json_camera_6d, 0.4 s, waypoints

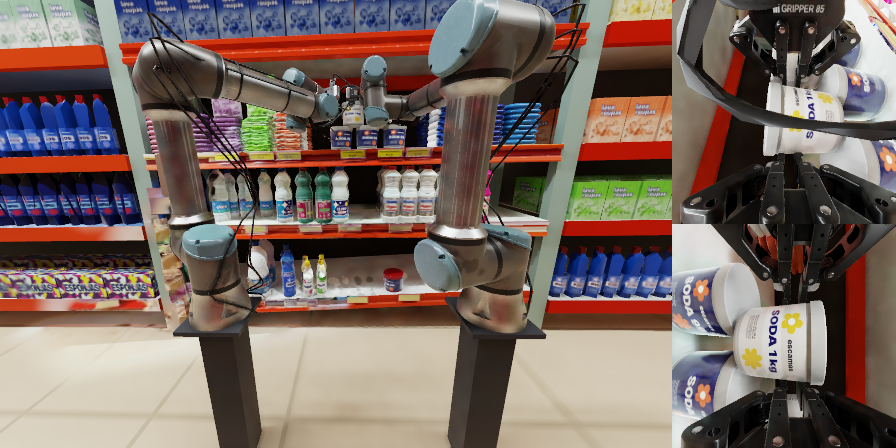R 132 -494 1058, 4 -4 100, 1 -100 -4, 16. L 17 -498 1076, 54 -3 84, 0 100 4, 15. Camera 277, -2 -97 -25
{"right": {"position": [0.132, -0.494, 1.058], "rotation": [-0.999, -0.007, 0.044, 0.005, -0.999, -0.039], "gripper": 0.016}, "left": {"position": [0.017, -0.498, 1.076], "rotation": [0.843, 0.017, -0.537, 0.004, 0.999, 0.038], "gripper": 0.015}}

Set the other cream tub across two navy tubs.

{"right": {"position": [0.129, -0.488, 1.059], "rotation": [-0.999, -0.006, 0.034, 0.004, -0.999, -0.039], "gripper": 0.015}, "left": {"position": [0.020, -0.491, 1.075], "rotation": [0.838, 0.021, -0.545, 0.000, 0.999, 0.038], "gripper": 0.015}}
